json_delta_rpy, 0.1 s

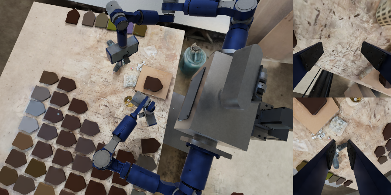R 467 -105 211, 10 11 -99, 57 81 14, 24. L 235 111 53, 3 6 -100, 61 -79 -3, 86. Camera 210 184 1001, 7 -19 -98, -93 -37 0

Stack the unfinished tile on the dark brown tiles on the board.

{"left": {"position": {"x": -13.5, "y": 19.6, "z": -2.5}, "rotation": {"roll": -0.9, "pitch": 0.4, "yaw": 0.9}}}
